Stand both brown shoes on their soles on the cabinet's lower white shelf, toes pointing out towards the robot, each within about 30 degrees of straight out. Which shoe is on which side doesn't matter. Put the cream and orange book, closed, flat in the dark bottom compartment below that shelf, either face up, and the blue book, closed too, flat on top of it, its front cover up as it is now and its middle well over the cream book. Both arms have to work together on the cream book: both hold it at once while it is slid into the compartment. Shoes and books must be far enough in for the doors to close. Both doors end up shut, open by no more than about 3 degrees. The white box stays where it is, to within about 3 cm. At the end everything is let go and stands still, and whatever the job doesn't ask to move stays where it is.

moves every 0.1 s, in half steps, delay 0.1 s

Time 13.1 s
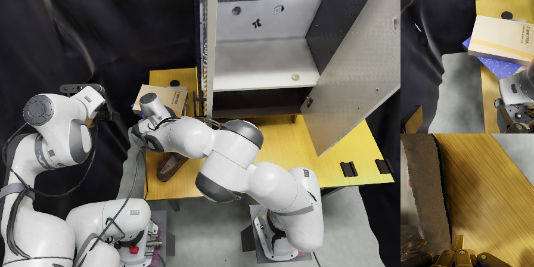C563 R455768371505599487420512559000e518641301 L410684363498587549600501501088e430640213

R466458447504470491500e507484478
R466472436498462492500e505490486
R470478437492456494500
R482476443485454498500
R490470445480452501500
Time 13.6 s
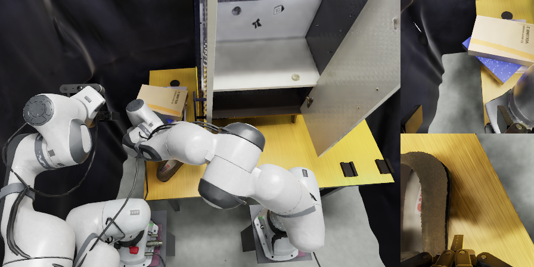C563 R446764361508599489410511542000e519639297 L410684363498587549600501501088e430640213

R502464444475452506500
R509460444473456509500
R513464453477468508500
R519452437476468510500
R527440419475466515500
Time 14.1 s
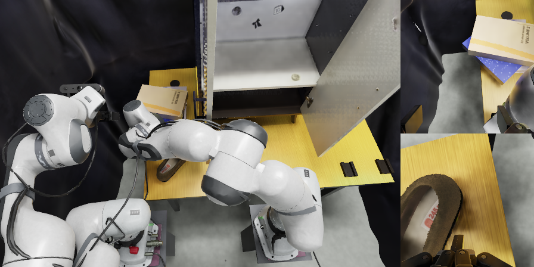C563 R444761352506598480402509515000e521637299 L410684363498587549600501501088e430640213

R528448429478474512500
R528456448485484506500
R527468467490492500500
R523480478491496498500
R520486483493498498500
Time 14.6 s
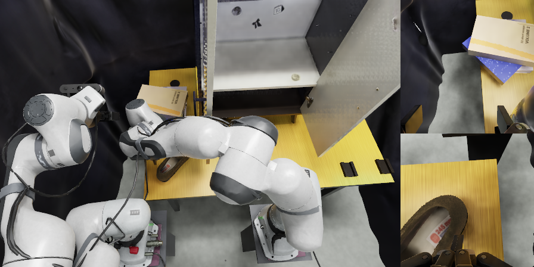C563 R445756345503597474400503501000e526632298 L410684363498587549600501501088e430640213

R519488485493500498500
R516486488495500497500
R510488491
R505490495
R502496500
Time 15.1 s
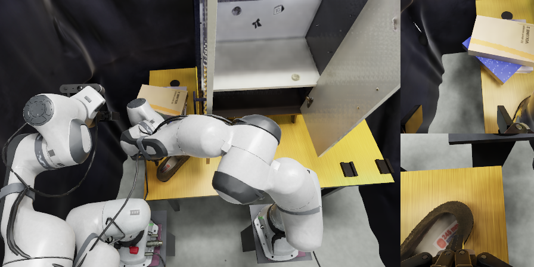C563 R447754343504596471400505501000e527631298 L410684363498587549600501501088e430640213

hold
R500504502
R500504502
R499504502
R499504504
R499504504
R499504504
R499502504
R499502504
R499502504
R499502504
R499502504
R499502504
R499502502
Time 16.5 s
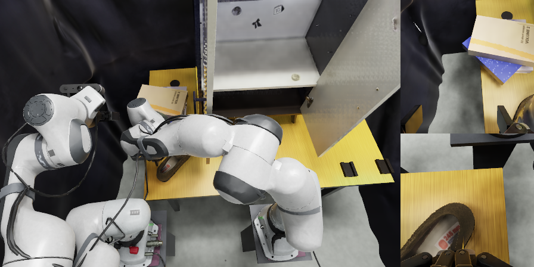C563 R448754343505596471400505500000e528630298 L410684363498587549600501501088e430640213

R497502503
R501504512505516495516
R503508522508530490516
R507508529511540485529
R506510533515546484519
R505510536516548482531
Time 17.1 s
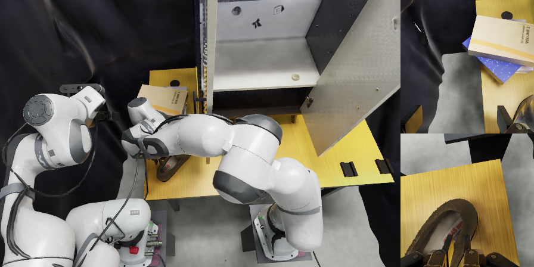C563 R450754345506596472401510514019e527631298 L410684363498587549600501501088e430640213

R502510534518548481525
R500510535518548481516
R499510535518548481506
R499510537518548481500
R501508537518548481500
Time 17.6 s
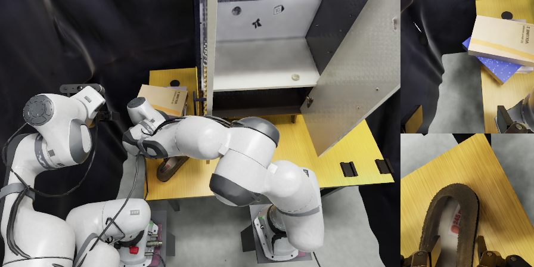C563 R452756350510597478412519544047e525632297 L410684363498587549600501501088e430640213

R500518527513534486500e480518501
R499528513508520492500e482518502
R499540504505510495500
R498548499504506499500
R497560497
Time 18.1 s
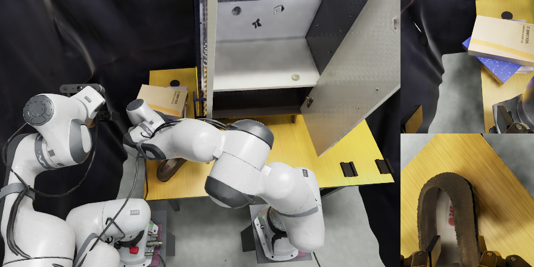C563 R454760353514597482422522559047e522635297 L410684363498587549600501501088e430640213

R499568494
R500564492
R498554490
R494534491499504504460
R492516494500502506460
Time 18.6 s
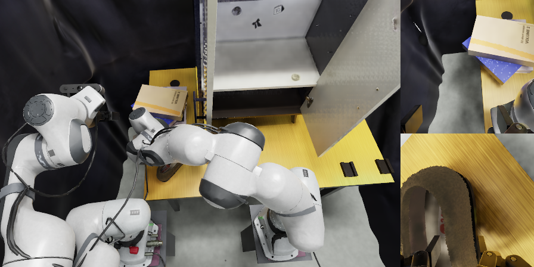C563 R455771352516597483423523559046e519638297 L410684363498587549600501501088e430640213

R490506494498502507460
R489500497498502507467
R492500494498504507475
R492502494498502507479
R494502493497502505481
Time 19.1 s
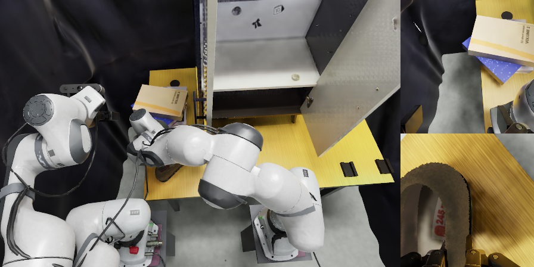C563 R455772353515597484423522560019e518639297 L410684363498587549600501501088e430640213

R496502493499500504482
R499500494499498502482
R501500496
R503500495
R503500495
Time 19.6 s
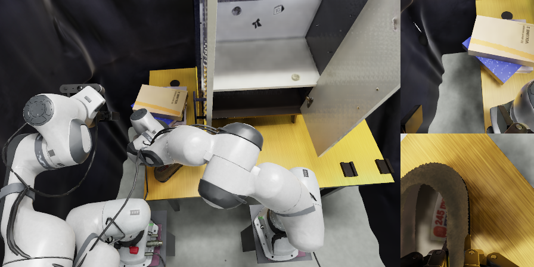C563 R454772352513598483423521560017e518639297 L410684363498587549600501501088e430640213

R503498497
R503486497
R503474497
R504452499
R502430500
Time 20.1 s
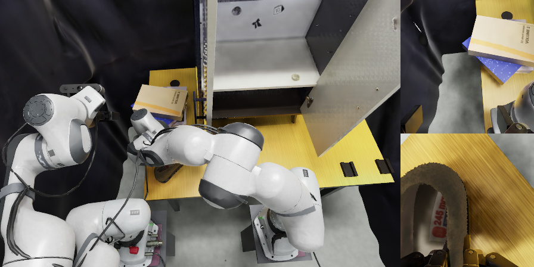C563 R454772352513598483423521560015e519638297 L410684363498587549600501501088e430640213

R502434501
R506446500e527474501
R513462503e519482501
R516476504502502493490
R516480506502502491490
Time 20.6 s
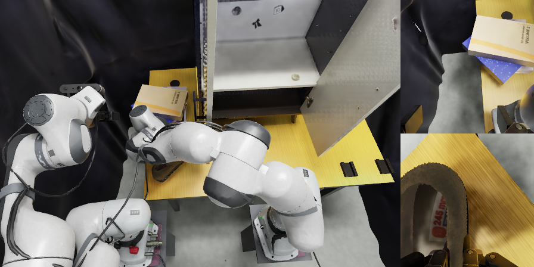C563 R452766351510598482422519559015e522635297 L410684363498587549600501501088e430640213

R514482507502502493490
R510482506500502494490
R503484503
R500490502
R497494503
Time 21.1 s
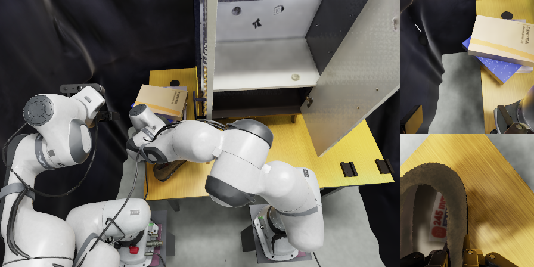C563 R455764351513598482422521559014e523634297 L410684363498587549600501501088e430640213

R495500503
R495504503
R495504503
R495504503
R497506503
R497506503
R497508503
R499506502
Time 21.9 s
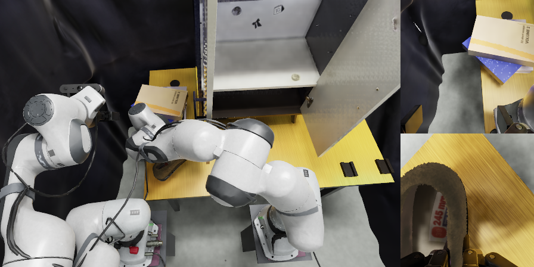C563 R454763351513598482423521560014e523634297 L410684363498587549600501501088e430640213

R499506502
hold
hold
hold
hold
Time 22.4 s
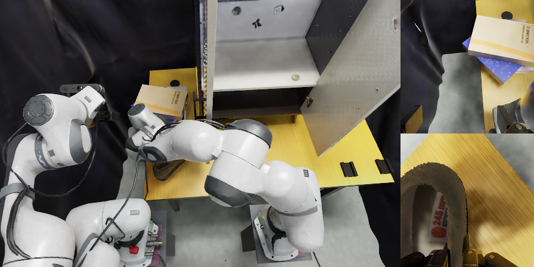C563 R454764352514597482423522560014e523634297 L410684363498587549600501501088e430640213

hold
R496472460491496513490
R491448424482492527490
R494422384476488537490
R503402361476486545490
R519392353483486548490
R528418388491490537490
R537420386495492536490
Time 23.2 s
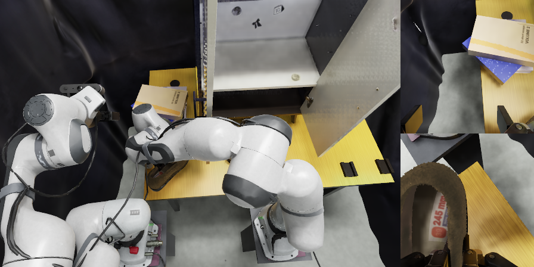C563 R450752335498596472416514553014e534625294 L410684363498587549600501501088e430640213

R547422383499496535490
R553414372503498536490
R570404369507500535490
R564424400507502527490
R578420408511506526490
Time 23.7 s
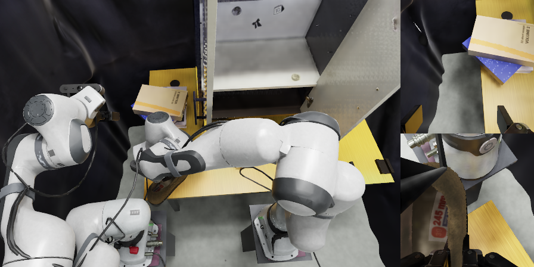C563 R454737316483594471413500550014e557614289 L410684363498587549600501501088e430640213

R597416426514508521490
R615408432515512521490
R635400448516516517490e751524431
R648398467516518517490e757550413
R621430482511514512490
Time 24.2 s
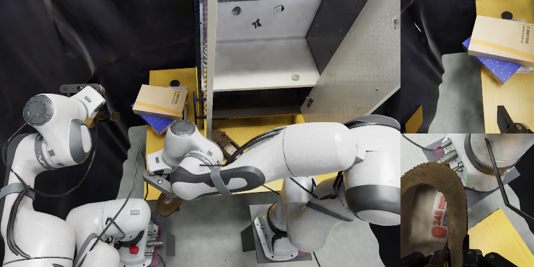C563 R468721304474594479416489553014e587612283 L410684363498587549600501501088e430640213

R612446495510514508490
R602460504507514504490
R599464510508516500490
R580474507506512500490
R581472511506514500490
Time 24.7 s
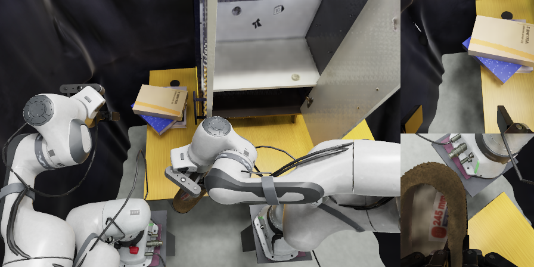C563 R485709305471595487421485560014e613619271 L410684363498587549600501501088e430640213

R582472515508514500490
R590470523508516498490
R574478517506514500490
R573480521506516500490
R576482524508518498490
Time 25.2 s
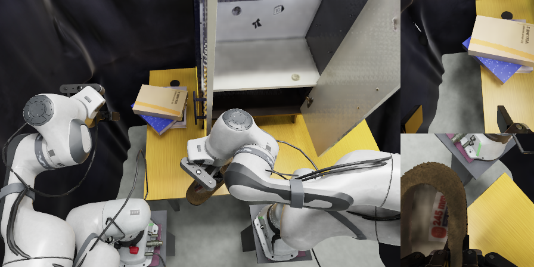C563 R499703310473596493427484566014e624627262 L410684363498587549600501501088e430640213

R584480533509520496490
R566486525508516498490
R567486529508520498490
R568486533508522498490
R576486539510526498490
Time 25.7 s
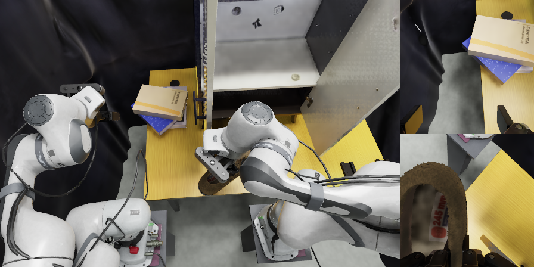C563 R512698317476597500435484574013e629635252 L410684363498587549600501501088e430640213

R559490531508520498490
R562490532508524500490
R564490535508528500490
R565492539510530500490
R571492544510534500490
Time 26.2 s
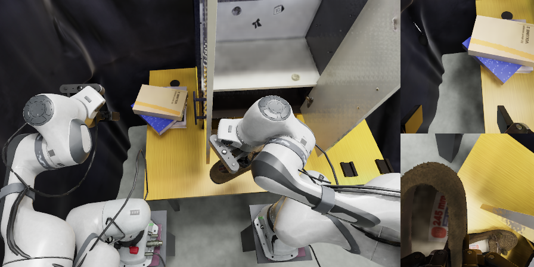C563 R524694325481598509448482584013e629641243 L410684363498587549600501501088e430640213

R573492546511538501490
R561496536509530502490
R561498536509534502490
R563500538509540502490
R566502541511546501490
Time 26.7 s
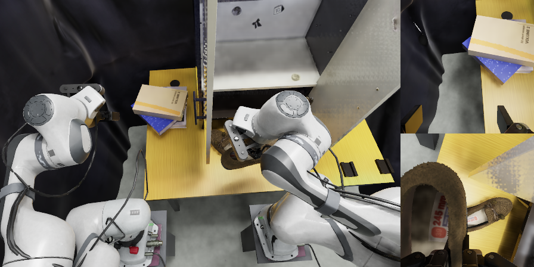C563 R537691335486597519469478593013e625645233 L410684363498587549600501501088e430640213

R568504543511548501490
R566504541510550500490
R562506540508550498490
R555506540507550496490
R551506541507550496490
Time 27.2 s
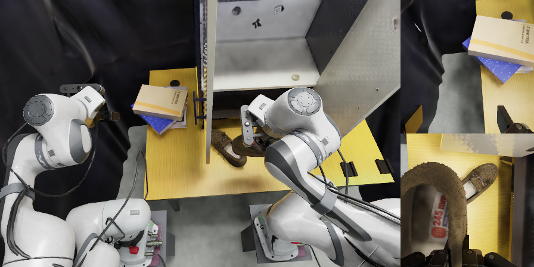C563 R551689343495596527501473596013e617647224 L410684363498587549600501501088e430640213

R546506542507550494490
R542504545504550493490
R539500550504550493490
R538496554504550493490
R537492557502550493490
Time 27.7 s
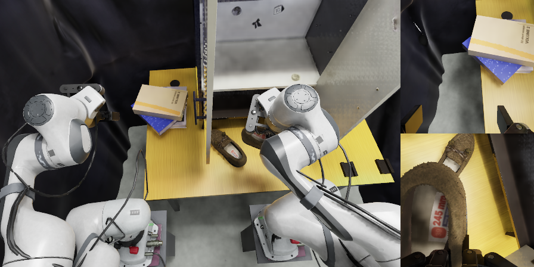C563 R562689348509595529533470590013e605644220 L410684363498587549600501501088e430640213

R537492559501550496490
R538490561500550498490
R540488560498552499490
R542486560497552503490
R546484559495550505490
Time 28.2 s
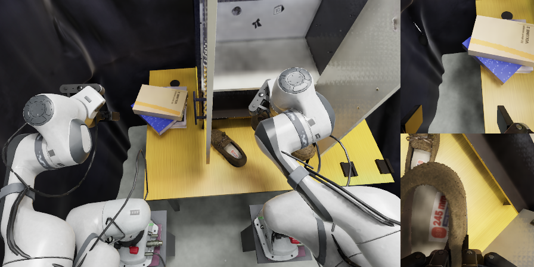C563 R572687355521595524561468573012e592634224 L410684363498587549600501501088e430640213

R549482556492550508490
R550480551491550513490
R553480547490550517490
R552480545489548521490
R550482543490548525490
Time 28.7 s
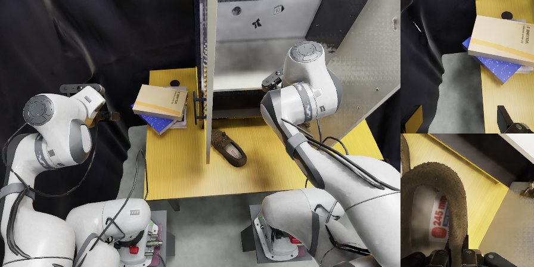C563 R584683363523596514583473549012e582625234 L410684363498587549600501501088e430640213

R546484544490548527490
R547488554493548531490
R547492565496546532490
R543498580497538530490
R537504592499532529490
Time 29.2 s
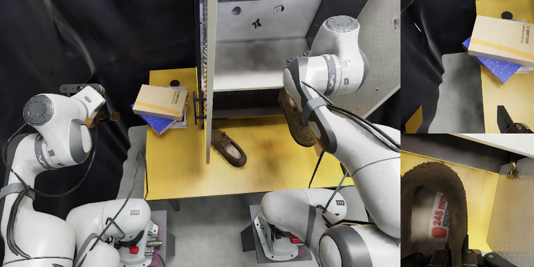C563 R596679370512599506597487521012e580618246 L410684363498587549600501501088e430640213

R532508603500526527490
R518508588501518520490
R505512596501510514490
R493514603502504510490
R485516615504500507490
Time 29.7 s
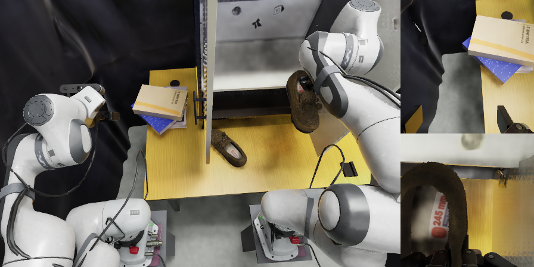C563 R603680382502600504600497507012e581613262 L410684363498587549600501501088e430640213

R485516598504500507490
R484518603503498505490
R483516607503498505490
R484514617505498505490
R483512599505500505490
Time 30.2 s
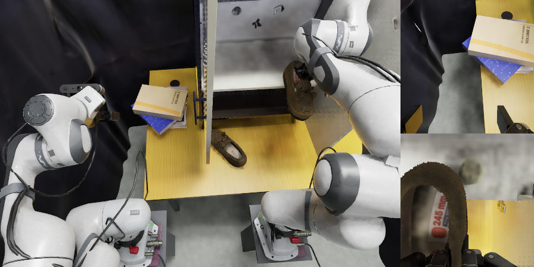C563 R602682397502600504600498507012e581611276 L410684363498587549600501501088e430640213

R484514603503500505490
R485514607503500505490
R486514617503498505490
R487512598503498505490
R486512602503498505490
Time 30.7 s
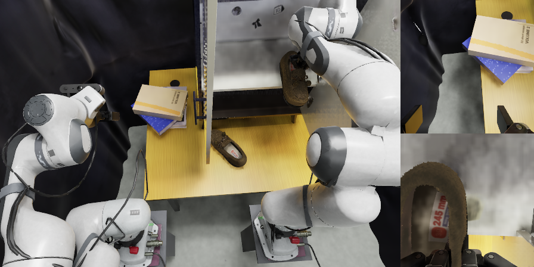C563 R602683412502600504600498506012e581611291 L410684363498587549600501501088e430640213

R487510606503498505490
R485506615503498505490
R486506594503498505490
R485508597
R486508594
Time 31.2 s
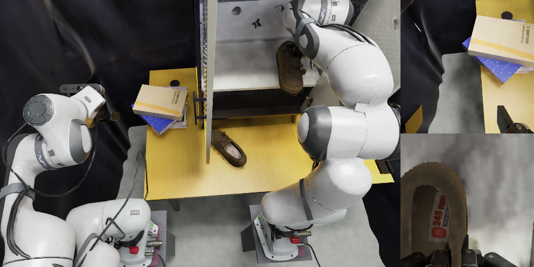C563 R601685428501600506600498505012e581615305 L410684363498587549600501501088e430640213

R484506595
R486506578
R487508571
R487508563499494502490
R485506557499494502490
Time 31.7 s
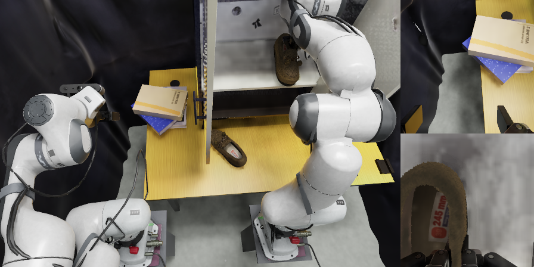C563 R601686440501600506600499505012e581620318 L410684363498587549600501501088e430640213

R486506551501494504490
R487506538501494504490
R487508532501494504490
R488508528501494504490
R486508528501494504490
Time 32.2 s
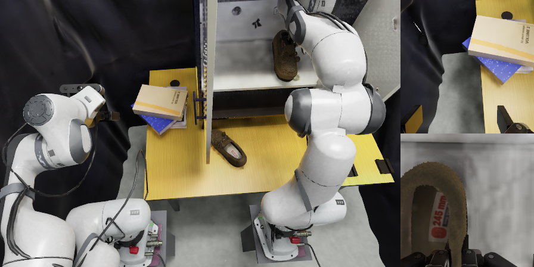C563 R601687446501600505600499505012e581624324 L410684363498587549600501501088e430640213

R488510526501494504490
R486514520499494504490
R487518516499494504490
R488514511499494504530
R488510511501494504530
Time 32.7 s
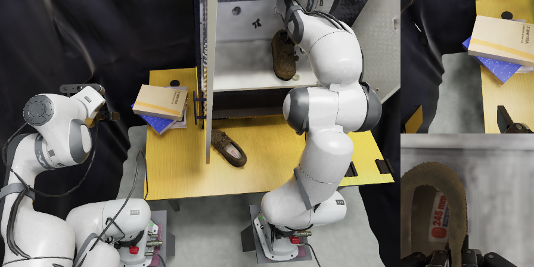C563 R601688449501600505600499505012e581625327 L410684363498587549600501501088e430640213

R488506509501494504530
R488506509501494504527
R487508507501494504518
R487510507501494504508
R489510507
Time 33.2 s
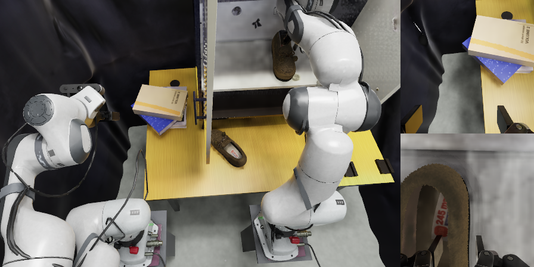C563 R600688449500600505600499505043e581626327 L410684363498587549600501501088e430640213

R493508506
R497506505
R499502504
R499502504
hold
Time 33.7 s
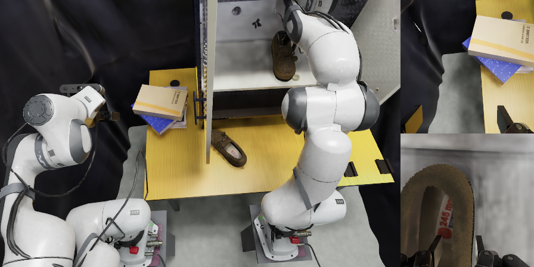C563 R599689449499600505600500507043e580626328 L410684363498587549600501501088e430640213

hold
hold
hold
hold
hold
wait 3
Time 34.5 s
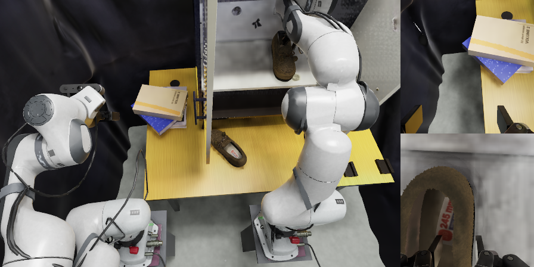C563 R599689450499600506600500507043e580626327 L410684363498587549600501501088e430640213

hold
R502486500513502501500
R500472500527502501500
R499458494537500501500
R496448476542500504500
R491448463540500504500
R489456455538498505500
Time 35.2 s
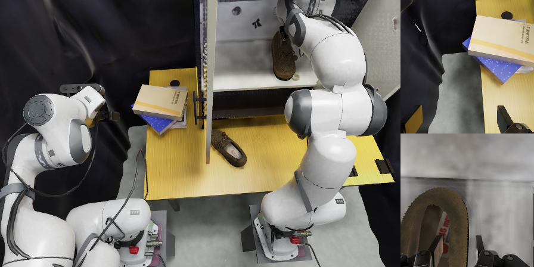C563 R601684457500597525600498506043e580622321 L410684363498587549600501501088e430640213

R486468454534496504500
R487476456534496504500
R487468456538496503500
R487458456542496502500
R488452435538496503500
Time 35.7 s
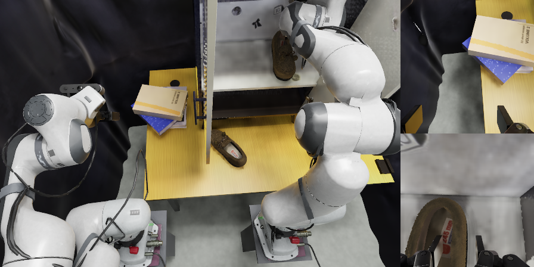C563 R601676456500587549600498505042e581615306 L410684363498587549600501501088e430640213

R487452413533496502500
R460472432524500504500
R432490459516506504500
R407506492508510506500
R419512504503510505500
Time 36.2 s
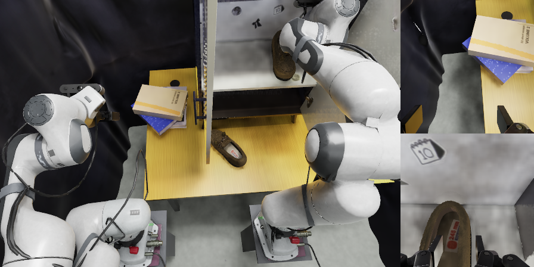C563 R598669450499577564600499502042e581611292 L410684363498587549600501501088e430640213

R421514515503512503500
R425512521503516503500
R418510529503518505500
R432508523501514504500
R430508524499516504500
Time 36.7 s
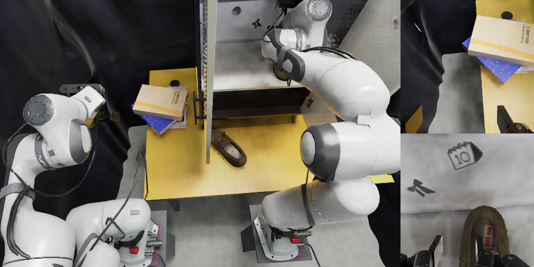C563 R582671454501575566600503495042e579612294 L410684363498587549600501501088e430640213

R428508524499520504500
R416508527498524507500
R431506521497520505500
R430516507494528508500
R435524494488538509500
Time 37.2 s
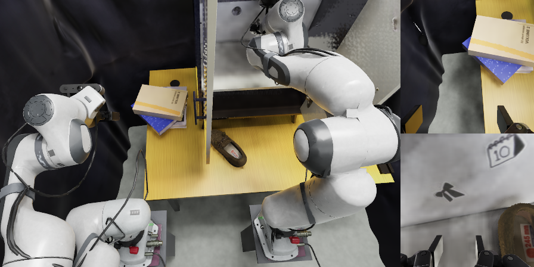C563 R568673458504575566598509484042e577613299 L410684363498587549600501501088e430640213

R450520490487532507500
R460522471487536507500
R474526453486542510500
R487532429486550512500
R488534412484554512500
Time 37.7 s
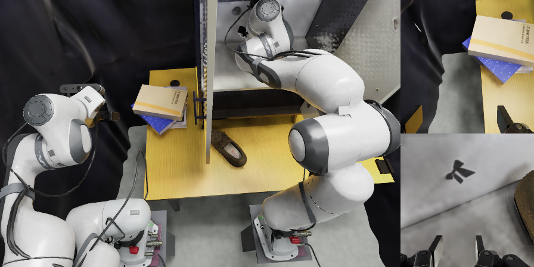C563 R558679455510580559592515463042e575613301 L410684363498587549600501501088e430640213

R498520424489540507500
R504518410489538507500
R509516397490540509500
R513514404491536506500
R512512392492538508500
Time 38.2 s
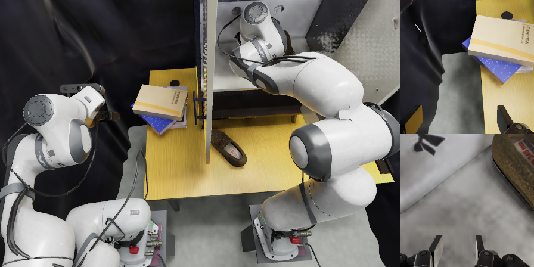C563 R555685445516585550578520441042e574612297 L410684363498587549600501501088e430640213

R512512384490542509500
R513508396491536506500
R513508387492538508500
R514508381490542511500
R513506396492536508500
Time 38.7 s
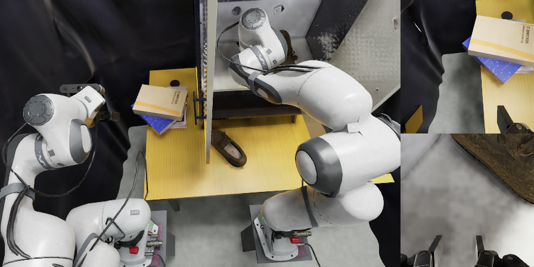C563 R556688431520588542562522425042e575611289 L410684363498587549600501501088e430640213

R511506388490538511500e501496419
R514508381491542513500e500498416
R514506398492536510500
R519510392492540510500
R521514387490544511500
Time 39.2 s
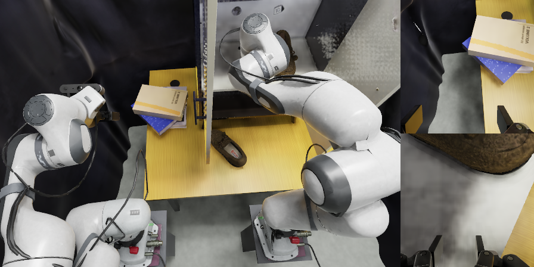C563 R557689417520592534542524412042e576610280 L410684363498587549600501501088e430640213

R520512404492536508500
R519514401490538509500
R517518393488544511500
R515524393488546511500 L506514525499502494500
R514524398488544509500 L515528552499506486500
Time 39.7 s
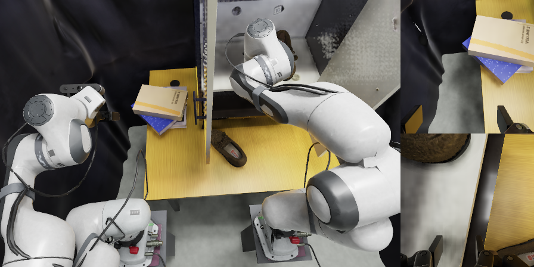C563 R558693404518595525519521404042e577611273 L410684363498587549600501501088e429639213

R511524404490542509500 L521540577497508480500
R509526411490540509500 L526550595495510479500
R508528416490540509500 L526554603491512480500
R506528418489540507500 L523552610491510482500
R505530420489540507500 L522546612490508486500
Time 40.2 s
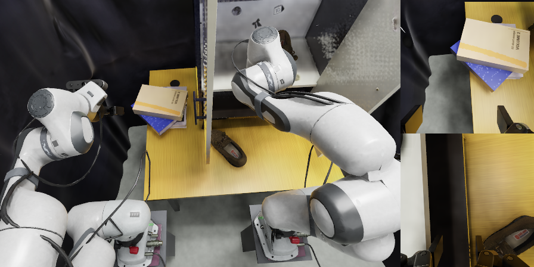C563 R558698393514598515494516402042e577611267 L414690374509587548600491498088e424630223

R502530425487540507500 L520544615491506488500
R501532428487540507500 L520544613491504490500
R500532434487540507500 L522542614492502492500
R499534438489540507500 L522542614490500494500
R498534441489538507500 L524542614491500496500
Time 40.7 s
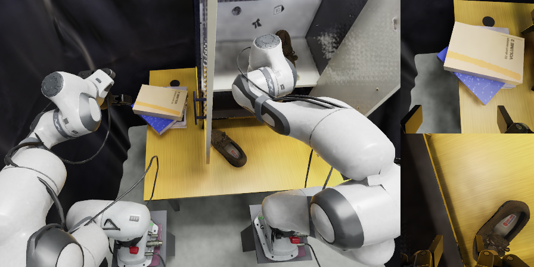C563 R556704385509599507472509405042e577612265 L418698390516588544599484496088e418617245

R496534443487538507500 L530542612491498498500
R493534448487540505500 L534542611491496498500
R492534452487540505500 L537542608490494500500
R489538457487540505500 L545540604490492502500
R488544462487540505500 L552538602491490504500
